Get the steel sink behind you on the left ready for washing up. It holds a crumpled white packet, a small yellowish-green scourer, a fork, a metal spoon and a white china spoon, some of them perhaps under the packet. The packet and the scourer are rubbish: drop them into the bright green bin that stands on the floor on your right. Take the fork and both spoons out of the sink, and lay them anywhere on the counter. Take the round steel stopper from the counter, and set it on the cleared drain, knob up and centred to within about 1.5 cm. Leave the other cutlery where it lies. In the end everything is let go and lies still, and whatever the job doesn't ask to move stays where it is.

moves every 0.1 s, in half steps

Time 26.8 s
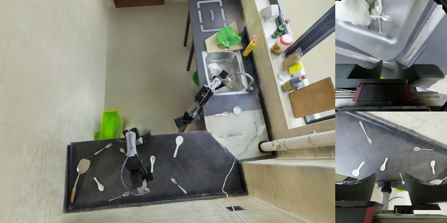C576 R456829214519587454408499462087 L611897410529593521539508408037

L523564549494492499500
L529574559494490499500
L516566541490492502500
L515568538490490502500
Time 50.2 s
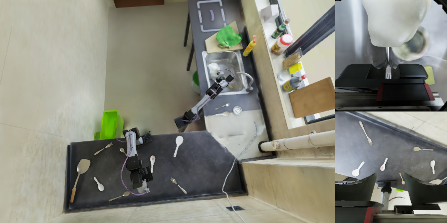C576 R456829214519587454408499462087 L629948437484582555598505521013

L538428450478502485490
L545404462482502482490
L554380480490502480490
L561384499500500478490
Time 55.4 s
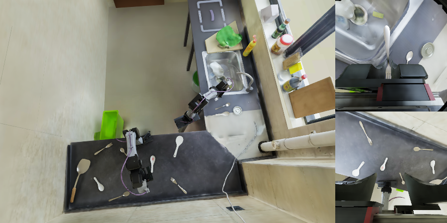C576 R456829214519587454408499462087 L622890387559577525559481422013

L506500432533544514490
L502518441530538512490
L502532450529534510490
L499536470522524506490
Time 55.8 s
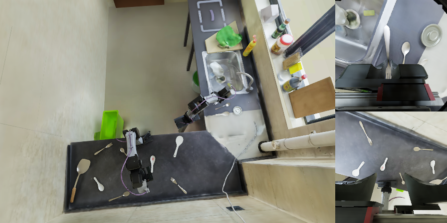C576 R456829214519587454408499462087 L623895377558578524544495410013

L497538483514516503490
L497528492508510502490
L495526491503508504490
L498518490502508501490
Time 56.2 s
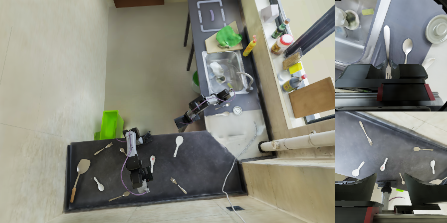C576 R456829214519587454408499462087 L623900376558578526541500409013

L502514492503506499490
L500510491501506498490
L498508490500506500490
L498504490501506498524
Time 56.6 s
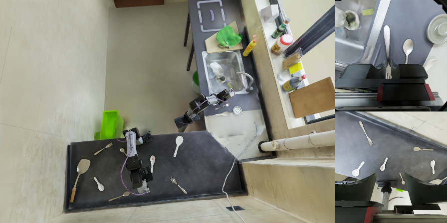C576 R456829214519587454408499462087 L623901377558577526541500409014

L498504490501506498524
L498504490500506500519
L500502491501506498500
L502500492501506498500
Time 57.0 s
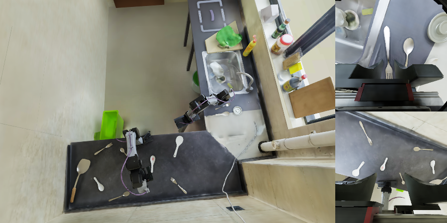C576 R456829214519587454408499462087 L622901376558577526541501409035

L502500492
L503496495
L502490496
L502482496
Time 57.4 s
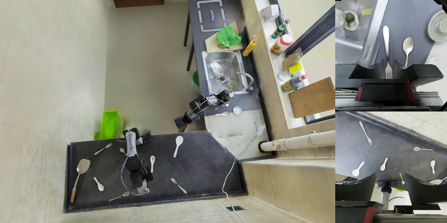C576 R456829214519587454408499462087 L622902376558578526539501408035

L502466496
L503452499
L512428503501500494500
L523408511503500490500
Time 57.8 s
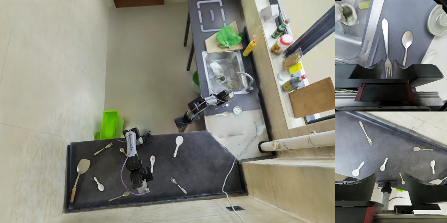C576 R456829214519587454408499462087 L619899374554581523539500408035

L529418514506500487500
L527442513506500487500
L518466509503500490500
L514472507502500492500
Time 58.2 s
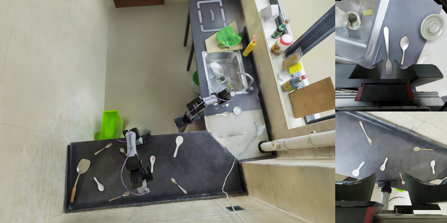C576 R456829214519587454408499462087 L621893375556579525539501408035

L514472507502500492500
L514472507502500492500
L513474506501500494500
L511480505
L505490503
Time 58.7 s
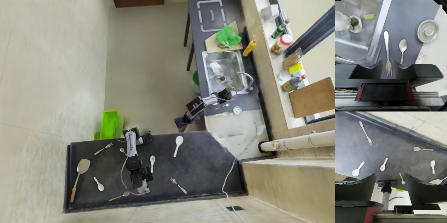C576 R456829214519587454408499462087 L623890375558577525539501408035

hold
hold
hold
L498486513499494497500
L498472526498490495500
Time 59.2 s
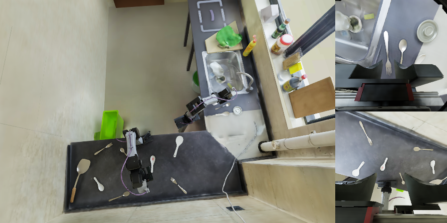C576 R456829214519587454408499462087 L623889376558577525539500408035

L497470552495478487500
L493476574492468480500
L488492583488464479511
L487502585487464480511
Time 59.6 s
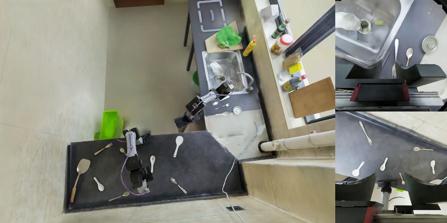C576 R456829214519587454408499462087 L621884388562571533553494415043

L492512558486474487507
L492526556487474489511
L495528564487472489511
L492530567489472490506
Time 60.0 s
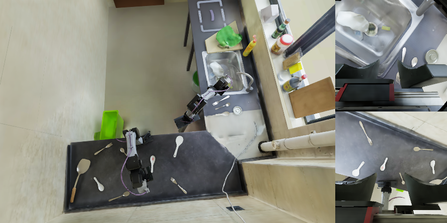C576 R456829214519587454408499462087 L620885399562567540564486424056

L495532573488472492512
L503534577489472495512
L505536585491472496507
L507542586494472499513
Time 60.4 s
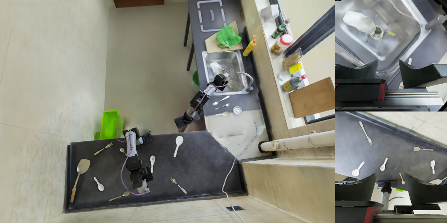C576 R456829214519587454408499462087 L621887411560566546572481433070

L509544587494472504512
L510548585495472506507
L509554587494474508507
L505562585495474511507
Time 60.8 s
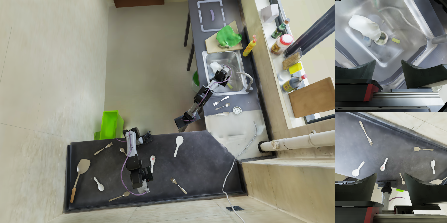C576 R456829214519587454408499462087 L626891424555567550578480441084

L504566582494474513500
L507572577494476513500
L510574576493476514500
L508578575495478515500
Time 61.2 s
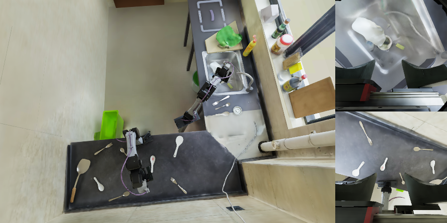C576 R456829214519587454408499462087 L630898436548570553584482448086

L509582573497476516500
L510584571500474518500
L509582564500472518500
L501568543502478514500
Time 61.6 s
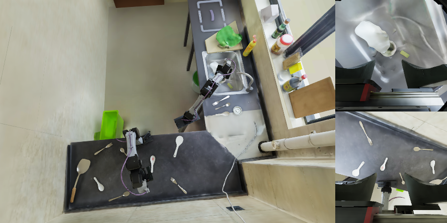C576 R456829214519587454408499462087 L634906448538572558589487457086

L499562533505478513500
L504558529505480513500
L510558525505480513500
L506562516502482514500
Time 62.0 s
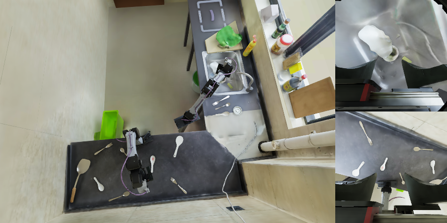C576 R456829214519587454408499462087 L636909453532571563593491463086

L502560510502484514500
L496552505501488512500
L496548505501488512500
L498550504501488512500
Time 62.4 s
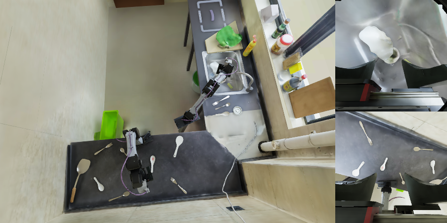C576 R456829214519587454408499462087 L638911455527570566594494467086

L500552504503488512500
L500558500503488512500
L498558499501488512500
L495552497499490511500
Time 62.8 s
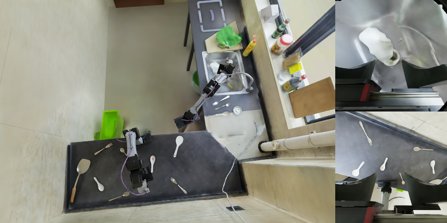C576 R456829214519587454408499462087 L639913457524569568595497470086

L493546496499490511500
L491542496498492508500
L492542494498494508500
L491546491498496508500
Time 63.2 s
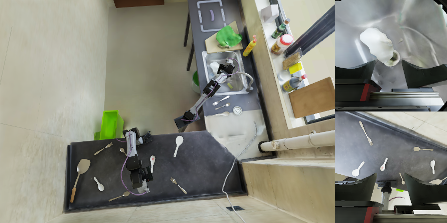C576 R456829214519587454408499462087 L639913457522569569596498472086

L491546491497496510500
L493540492496496507500
L495528493497498505500
L496508498
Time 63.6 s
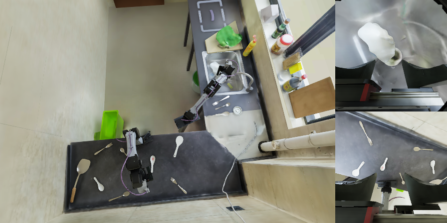C576 R456829214519587454408499462087 L638919456519571568596501473086

L499496502
L499496502
L499496502
L502496501
hold
L502496501
L502496501
L501496503
L502496501
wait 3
L503500508507502504500
L507502517513506506500
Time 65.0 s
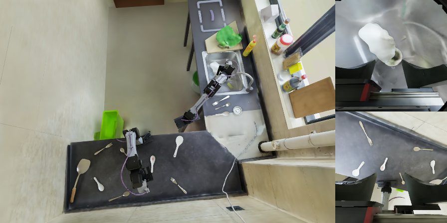C576 R456829214519587454408499462087 L639919457519569570596501473086

L510508525521510512500
L509520527524514519500
L506532523525514526500
L502536523524514527500
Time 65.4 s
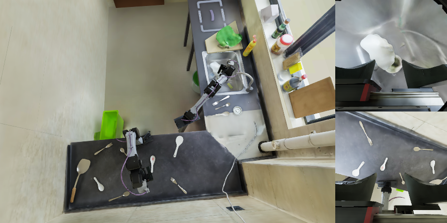C576 R456829214519587454408499462087 L642919462520560577594509468086

L503530526526514528500
L501524530526514528500
L501522530526514528500
L502524528528514529500
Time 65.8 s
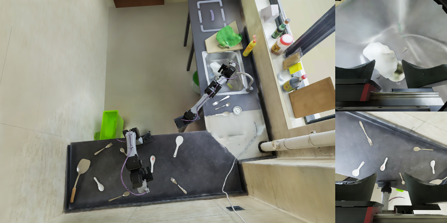C576 R456829214519587454408499462087 L644921467521549585591522465086

L503532526526514528500
L504538524524514527500
L502554519519512525500
L500564513514508522500
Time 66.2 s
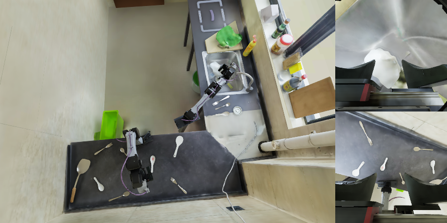C576 R456829214519587454408499462087 L646925472523539589586535463086

L496568507507506517500
L497566501503504512500
L491550496499500511500
L486534491497496512500
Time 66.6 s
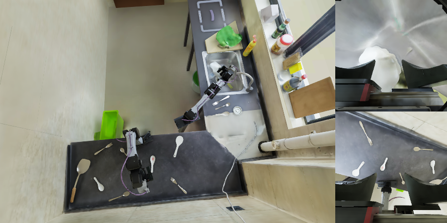C576 R456829214519587454408499462087 L645934472521540589583540462086

L481520489494494513500
L480512486492492512500
L479508483492492512500
L480500486492490512500
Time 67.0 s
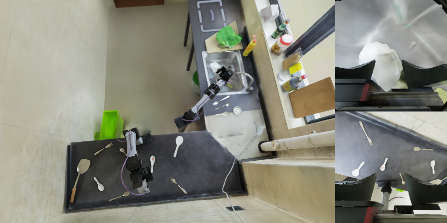C576 R456829214519587454408499462087 L642937470516545588582544463086

L479498483490490511500
L477496482490490511500
L475494483491488509500
L475492483491488509500
